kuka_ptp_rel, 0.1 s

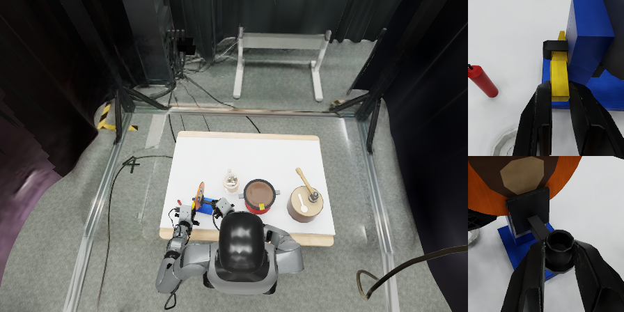R joints -34 -4 70 28 37 -2 -17, 279 124 95, 61 71 -35, 76 -65 1, 21. L joints 18 38 -9 -3 -31 4 -3, 258 224 78, 87 -15 -47, -17 -99 1, 13. Camera -124 22 1224, 50 1 -87, 2 -100 0

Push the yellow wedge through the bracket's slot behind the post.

R: PTP_REL {A1 0.11, A2 0.16, A3 0.18, A4 0.23, A5 -0.20, A6 -0.25, A7 0.21}
R: GRIP(37.9)
L: PTP_REL {A1 -0.21, A2 0.02, A3 -0.01, A4 0.10, A5 -0.04, A6 0.13, A7 0.02}
L: GRIP(26.1)
